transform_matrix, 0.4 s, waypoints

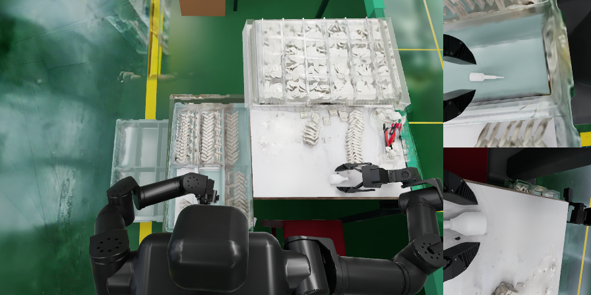R 300 -475 435, 8 71 -70, 99 4 15, 57. L 266 27 131, 0 0 -100, 15 99 0, 38. Camera 60 -18 1526, 32 -1 -95, 0 -100 1
right matrix: -0.137 0.987 0.081 0.300 0.701 0.039 0.712 -0.475 0.700 0.155 -0.697 0.435; gripper: 0.057
left matrix: -0.989 0.146 0.005 0.266 0.146 0.989 0.003 0.027 -0.004 0.003 -1.000 0.131; gripper: 0.038

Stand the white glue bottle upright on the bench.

right matrix: -0.132 0.988 0.085 0.300 0.702 0.033 0.712 -0.473 0.700 0.153 -0.697 0.434; gripper: 0.000
left matrix: -0.989 0.147 0.001 0.263 0.147 0.989 0.004 0.028 0.000 0.004 -1.000 0.118
